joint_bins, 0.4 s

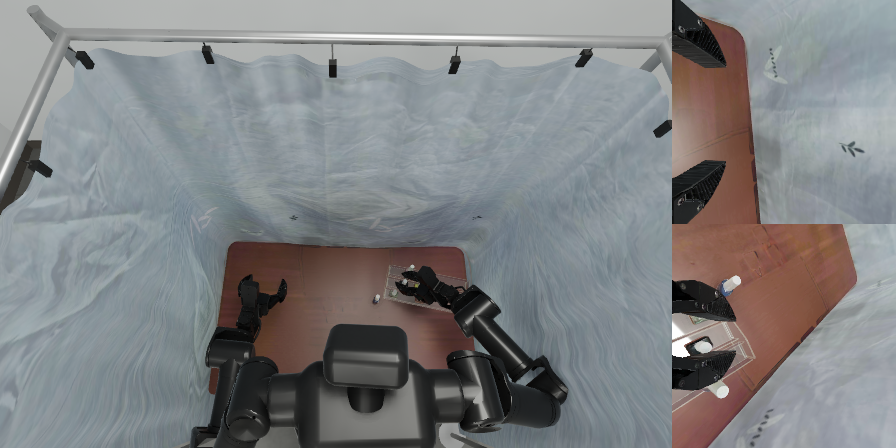R joints 11 -52 21 -112 -25 26 20, 375 -198 139, 46 54 -70, 77 -64 1, 36. L joints 36 23 13 -135 24 39 -3, 377 288 226, 81 -15 -56, -18 -98 1, 105. Camera 28 54 1486, 40 -1 -92, -3 -100 0

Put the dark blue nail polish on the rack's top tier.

123 133 145 115 139 137 128 88 128 128 128 128 128 128 128 255
